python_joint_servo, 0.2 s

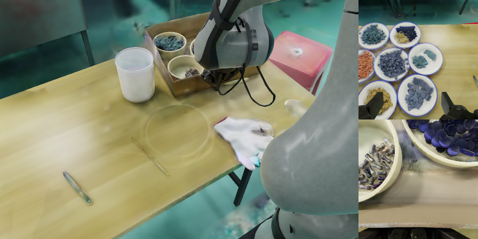R joints -28 25 6 -138 1 173 -13, 499 -497 14, 18 -3 -98, -18 -98 -1, 0. L joints 4 -65 6 -162 1 125 8, 348 361 404, 48 -2 -87, -1 -100 1, 88. Camera -43 -1 702, 54 -35 -76, -54 -84 1
right.servo_j([-0.487, 0.440, 0.103, -2.416, 0.010, 3.022, -0.235])
right.gripper.move(0.000)
left.servo_j([0.066, -1.132, 0.106, -2.830, 0.026, 2.185, 0.135])
left.gripper.move(0.088)

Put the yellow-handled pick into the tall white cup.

right.servo_j([-0.529, 0.442, 0.115, -2.408, 0.010, 3.011, -0.268])
